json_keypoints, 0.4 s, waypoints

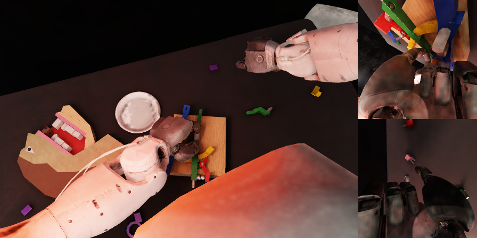R 553 -332 58, 52 -34 -79, -61 -79 -5, 26, tips -52 -75 197, -49 -109 197, -28 -77 96, -8 -81 89, 9 -88 81. L 377 -72 63, -14 -48 -86, 96 -29 0, 0, tips -45 90 186, -45 96 188, -29 79 95, -10 81 92, 9 87 82. Camera 186 62 801, 34 -14 -93, -37 -93 0
{"right": {"points": [491.0, -291.4, 151.8, 566.8, -314.1, 58.7, 539.0, -350.6, 56.3], "thumb": [-52.3, -75.0, 196.6], "index": [-48.7, -108.8, 196.7], "middle": [-28.1, -76.7, 96.2], "ring": [-8.0, -81.2, 89.4], "little": [9.5, -88.5, 80.7]}, "left": {"points": [394.6, -14.4, 166.6, 386.8, -75.1, 62.9, 367.7, -69.3, 62.9], "thumb": [-44.5, 90.2, 186.1], "index": [-45.4, 96.0, 187.8], "middle": [-28.7, 78.7, 95.3], "ring": [-9.7, 80.8, 91.6], "little": [8.8, 87.5, 81.6]}}

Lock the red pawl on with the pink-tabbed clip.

{"right": {"points": [515.2, -318.8, 131.9, 597.3, -343.0, 44.4, 568.7, -381.6, 41.5], "thumb": [-52.0, -75.6, 196.4], "index": [-48.4, -108.0, 196.5], "middle": [-28.0, -76.6, 96.3]}, "left": {"thumb": [-44.6, 90.1, 186.2], "index": [-45.4, 95.9, 187.7]}}
